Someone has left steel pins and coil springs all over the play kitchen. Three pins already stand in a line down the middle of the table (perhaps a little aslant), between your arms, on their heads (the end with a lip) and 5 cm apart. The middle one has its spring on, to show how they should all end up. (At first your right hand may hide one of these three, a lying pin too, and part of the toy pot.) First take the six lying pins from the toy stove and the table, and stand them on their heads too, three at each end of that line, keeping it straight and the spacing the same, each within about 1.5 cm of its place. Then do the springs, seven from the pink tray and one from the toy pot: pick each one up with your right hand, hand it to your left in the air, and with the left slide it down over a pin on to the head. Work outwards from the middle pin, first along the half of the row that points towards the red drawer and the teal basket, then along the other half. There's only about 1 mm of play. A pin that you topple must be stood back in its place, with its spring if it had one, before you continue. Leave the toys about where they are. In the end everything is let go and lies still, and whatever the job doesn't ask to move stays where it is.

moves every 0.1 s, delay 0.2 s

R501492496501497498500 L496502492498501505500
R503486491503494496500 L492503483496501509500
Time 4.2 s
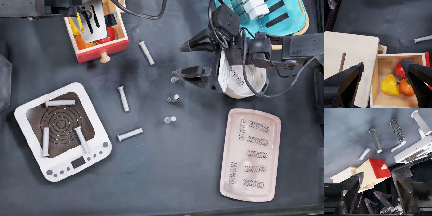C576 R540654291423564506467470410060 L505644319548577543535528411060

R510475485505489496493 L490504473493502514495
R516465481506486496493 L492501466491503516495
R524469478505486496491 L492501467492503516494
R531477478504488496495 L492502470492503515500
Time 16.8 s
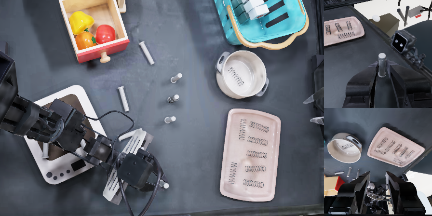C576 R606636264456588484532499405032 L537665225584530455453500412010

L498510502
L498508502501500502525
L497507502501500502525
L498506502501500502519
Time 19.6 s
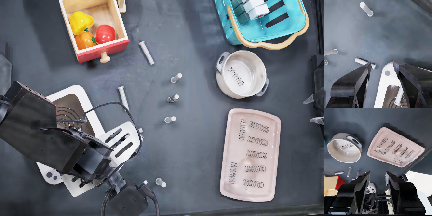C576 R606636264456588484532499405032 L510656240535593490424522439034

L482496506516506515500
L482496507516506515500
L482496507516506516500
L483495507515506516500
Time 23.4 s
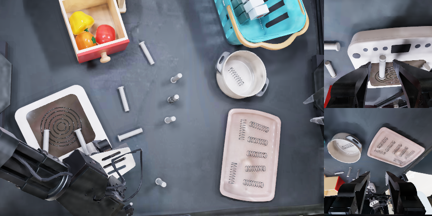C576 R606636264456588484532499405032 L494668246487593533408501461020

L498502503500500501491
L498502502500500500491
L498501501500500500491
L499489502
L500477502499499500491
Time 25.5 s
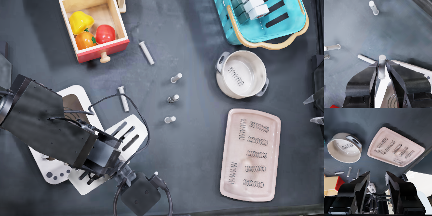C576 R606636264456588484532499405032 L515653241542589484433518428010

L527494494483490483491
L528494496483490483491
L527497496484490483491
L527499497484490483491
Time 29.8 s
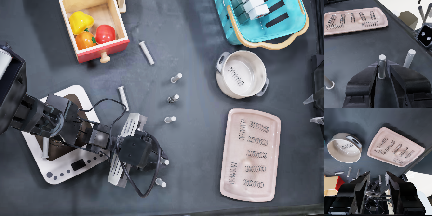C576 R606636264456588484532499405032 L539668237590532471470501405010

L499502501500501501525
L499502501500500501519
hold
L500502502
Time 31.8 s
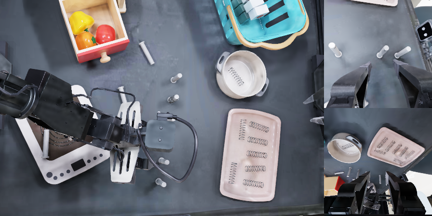C576 R606636264456588484532499405032 L530661243564574478490480403034

L499496508499493521500
L499498508500493521500
L498500508500494521500
L497500509501494521500
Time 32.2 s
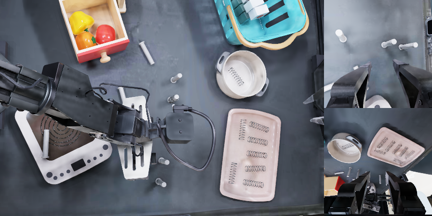C576 R606636264456588484532499405032 L529661245544588480504476403034

L497500509501494522500
L498499509501494522500
L498498509502494522500
L498498509502494522500
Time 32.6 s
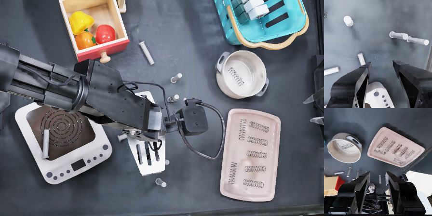C576 R606636264456588484532499405032 L526662248519597483517479404034

L498498509502495521500
L498498509502495521500
L497498509502495520500
L497499508502495519500
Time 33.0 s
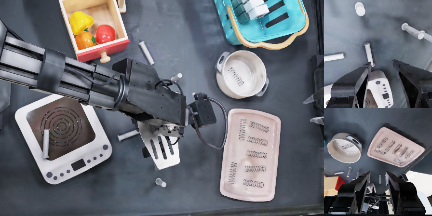C576 R606636264456588484532499405032 L524663251493599485528487405034

L498503508502496515500
L500505506501498511500
L501504504501499508500
L502503503500499505500
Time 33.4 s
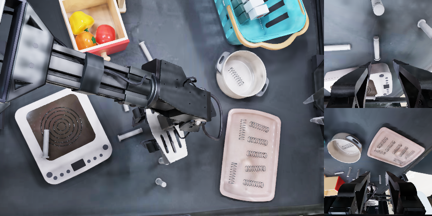C576 R606636264456588484532499405032 L522665253473595486534496406034

L503504502
L504504502500499502500
L503504501
L502503501500500502500
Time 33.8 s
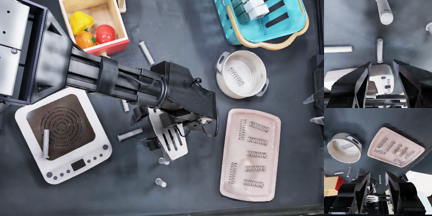C576 R606636264456588484532499405032 L522668253468594486535498406034

L503501501
L503498500
L503496501
L503496500
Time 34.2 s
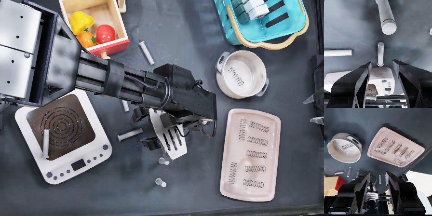C576 R606636264456588484532499405032 L522670253465593486535499406034

L503496500
L503496500
L503496501
L502497501
L501498500
hold
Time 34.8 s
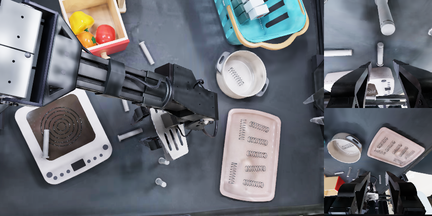C576 R606636264456588484532499405032 L522670254466593486535499406034

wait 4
L500505502
L500513503
L499517503
L496522503
L493521502
L493519502
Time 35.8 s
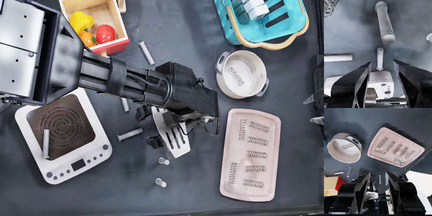C576 R606636264456588484532499405032 L524672254468594485535498407034

L493516501
L492513501
L492510501
L493509502
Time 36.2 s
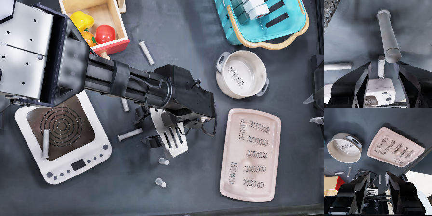C576 R606636264456588484532499405032 L524676254468594486536498407034

L493507501501501502467
L493507501501501502467
L493507501501501502481
L493506500500501502491
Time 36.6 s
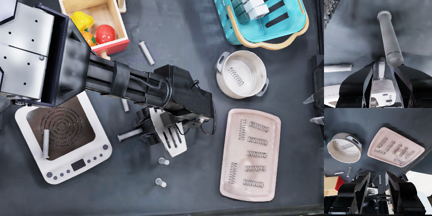C576 R606636264456588484532499405032 L524676254468594486535498407010

L494506500500501502491
L494505500501501502491
L495496501500500499491
L495486501500500497491
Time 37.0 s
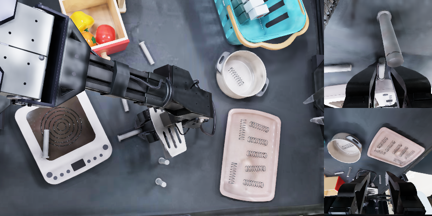C576 R606636264456588484532499405032 L524676254468594485535497406010

L499477500499501493491
L504468498498501489491
L508472497498501485491
L509479496498501484491
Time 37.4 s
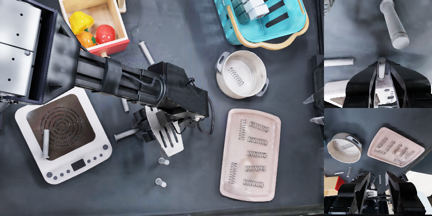C576 R606636264456588484532499405032 L522672255473595485535495406010

L511486495497502481491
L511489494497503478491
L511489494497504476491
L511489492498504476491
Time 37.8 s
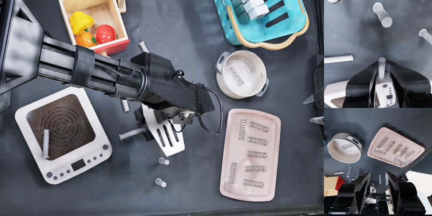C576 R606636264456588484532499405032 L525668255493598484532487406010

L511490493498504476491
L511491492498504476491
L512490493499504475491
L511490493499504475491
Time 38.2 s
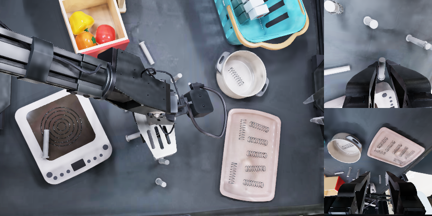C576 R606636264456588484532499405032 L528665254519597483523479405010

L511490493500505475491
L511490493500505475491
L511491493501505475491
L511490493501504475491
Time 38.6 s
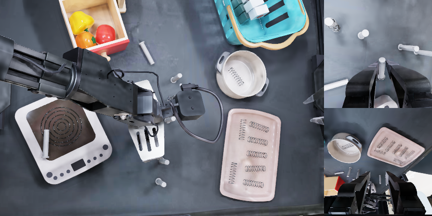C576 R606636264456588484532499405032 L532663253545587483512475404010

L511490493502504476491
L511489493502504476491
L511490493503504476491
L510490492504506476491
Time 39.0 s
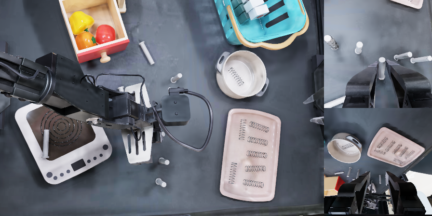C576 R606636264456588484532499405032 L535661252567572484502477403010

L509492493505506476491
L508495494506505477491
L508496494506504477491
L508497493507504478491
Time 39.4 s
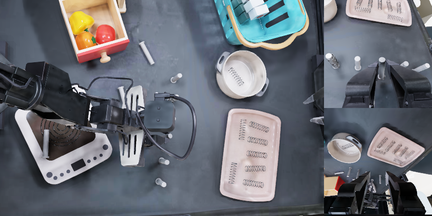C576 R606636264456588484532499405032 L539658251584551485491485402010

L506502494506503483491
L503506495505502489491
L501509497504501493491
L500509497502501497491
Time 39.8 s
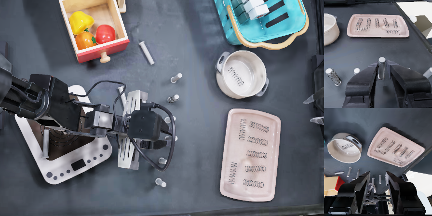C576 R606636264456588484532499405032 L541658250593534486486496401010

L500509498
L499510497502501500491
L500509498
L501504497
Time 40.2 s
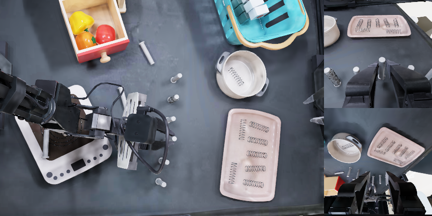C576 R606636264456588484532499405032 L541661250594532486486499401010

L501501496
L500500496
L501500496
L501500496
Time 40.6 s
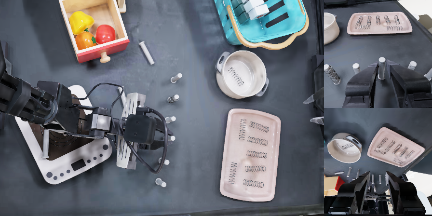C576 R606636264456588484532499405032 L541663250593533487486500401010

L501499496
L501499497
L501499498
hold
hold
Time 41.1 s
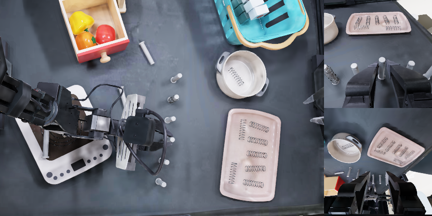C576 R606636264456588484532499405032 L541663249594533486485500401010

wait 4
L498503500
L496506500
L496507500
L496509500
L496510501
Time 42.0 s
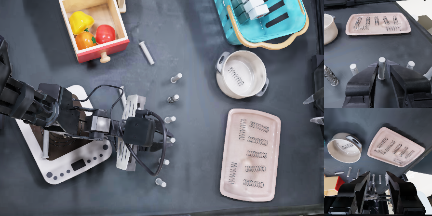C576 R606636264456588484532499405032 L541664249594531486485500401010

L497509501
L497507502
L497507501
L497507501
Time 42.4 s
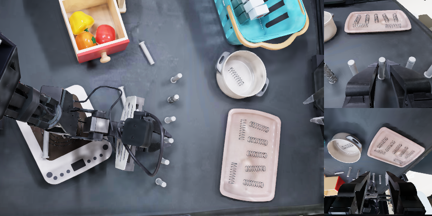C576 R606636264456588484532499405032 L541666249594531486485501401010

L497507501
L497506501500500503525
L496507502500500503525
L497505501499500502519
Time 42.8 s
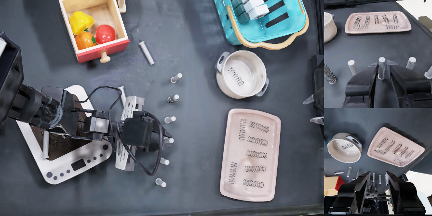C576 R606636264456588484532499405032 L541666249594531486485501401015

L498503502
L499502502
L498502502
L498501502
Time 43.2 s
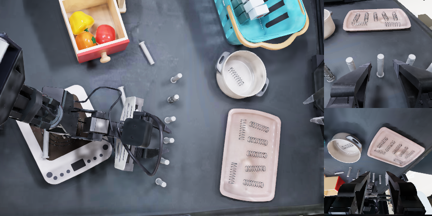C576 R606636264456588484532499405032 L541667248594532485485500401034

L498501502
L499501502
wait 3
L497491502
L495483501
L492472501498499499500
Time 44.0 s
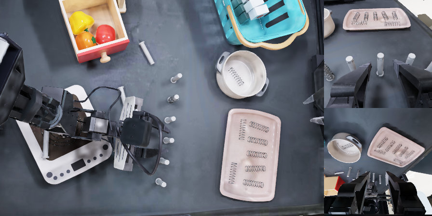C576 R606636264456588484532499405032 L540667249593532485485500401034

L489468500496499499500
L485474500492498503500
L482481498489498507500
L480489497487497511500
